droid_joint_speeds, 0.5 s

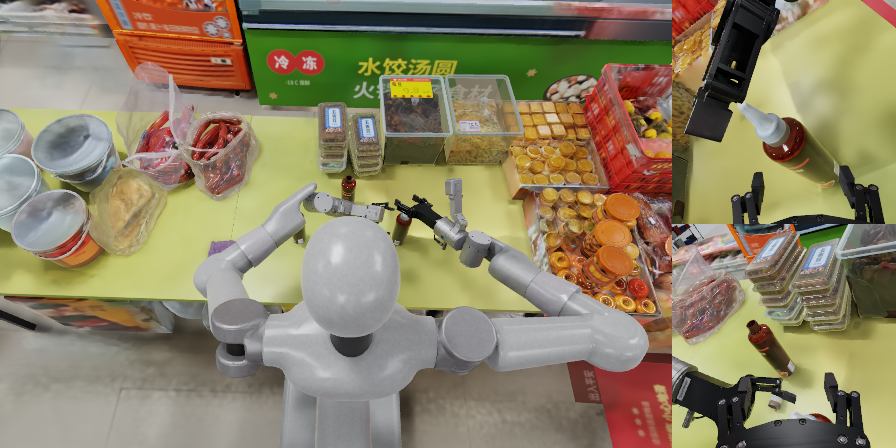R joints 90 84 -117 -122 99 -6 -1, 462 -176 235, 75 58 -30, 47 -80 -37, 69. L joints -50 22 63 -82 -12 7 -47, 444 -124 146, 8 -86 -51, -90 16 -42, 70. Camera -186 31 1258, 48 1 -88, 3 -100 1

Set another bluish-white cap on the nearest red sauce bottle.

[-0.11, -0.20, -0.04, 0.56, -0.15, -0.38, 0.92, 0.00, -0.36, -0.09, 0.20, 0.13, 0.28, -0.24, -0.31, 0.00]
